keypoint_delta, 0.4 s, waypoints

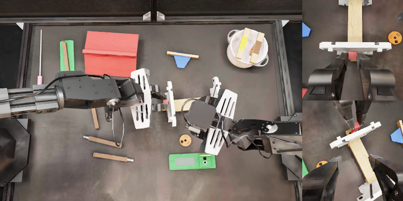R 102 589 86, -53 78 33, 32 -18 93, 46. L 29 626 126, 53 84 8, 10 3 -99, 13. Camera 705, -1 98 20, 100 1 0

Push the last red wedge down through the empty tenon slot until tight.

R500500500501499504498501496 L501504497499501513502501488
